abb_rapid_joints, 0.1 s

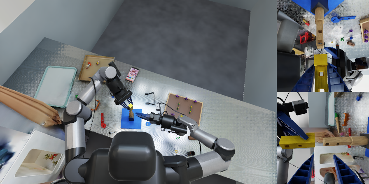R joints -30 -76 55 -114 -3 -31 47, 327 -47 212, 28 95 -14, 1 -14 -99, 38. L joints -90 35 -58 -49 125 103 8, 365 4 256, -50 -48 -72, 68 -73 2, 22. Camera 30 -36 1193, 43 -1 -90, 1 -100 2
T_ROB_R: MoveAbsJ [-29.7,-76.1,55.0,-113.8,-3.0,-31.1,46.6], vmax, fine, tool0;
T_ROB_R: g_MoveTo 38.2;
T_ROB_L: MoveAbsJ [-89.7,34.7,-57.9,-48.6,124.7,103.3,7.6], vmax, fine, tool0;
T_ROB_L: g_MoveTo 21.8;

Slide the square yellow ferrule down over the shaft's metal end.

T_ROB_R: g_MoveTo 38.6;
T_ROB_L: MoveAbsJ [-89.0,34.3,-58.2,-48.1,124.8,103.3,7.8], vmax, fine, tool0;
T_ROB_L: g_MoveTo 0.0;
